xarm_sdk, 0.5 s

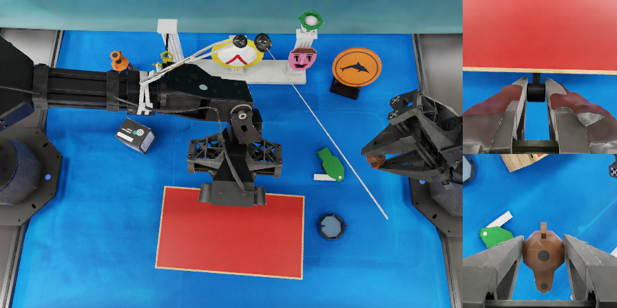R 5 -222 205, -9 60 -79, 50 72 48, 30. L -21 -2 99, -36 2 -93, 3 100 1, 13. Camera -137 -2 687, 28 1 -96, 2 -100 -1
right.set_servo_cartesian([4.6, -221.7, 204.7, 148.6, -21.4, 157.8])
right.set_gripper_position(371)
left.set_servo_cartesian([-21.1, -2.0, 98.6, 179.6, -21.3, 178.4])
left.set_gripper_position(155)

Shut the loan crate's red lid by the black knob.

right.set_servo_cartesian([4.6, -221.6, 204.8, 148.6, -21.5, 157.8])
right.set_gripper_position(0)
left.set_servo_cartesian([-20.6, -2.1, 86.5, 179.6, -20.3, 178.4])
left.set_gripper_position(0)
